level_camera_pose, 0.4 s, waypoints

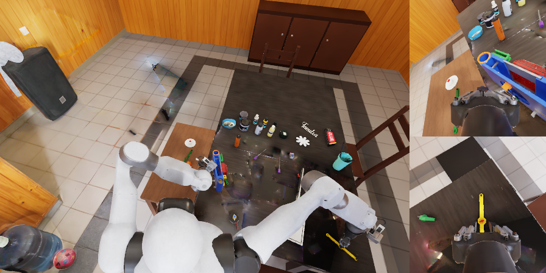R 734 1136 222, 17 97 -20, -74 -1 -67, 33. L 35 1074 674, 10 65 76, 74 45 -49, 0. Camera 1162, 2 77 63, 100 -2 0
R684784305517597480426499433033 L509768419510565576574545451000

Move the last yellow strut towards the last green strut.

R685788305517597480426499433032
